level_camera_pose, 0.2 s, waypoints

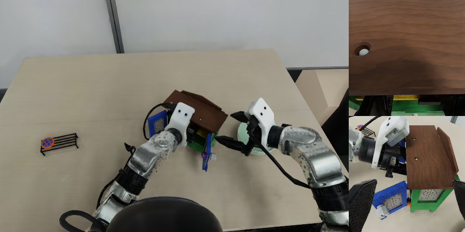R 142 458 335, -75 40 53, 58 0 82, 81. L 68 541 420, 51 35 78, 84 0 -55, 39. Camera 671, 2 78 63, 100 -2 0
R535614334425540553558500582081 L517635355551535578584500445039

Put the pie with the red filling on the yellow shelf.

R535614334425540553557500582082 L517636355552535578583500445000
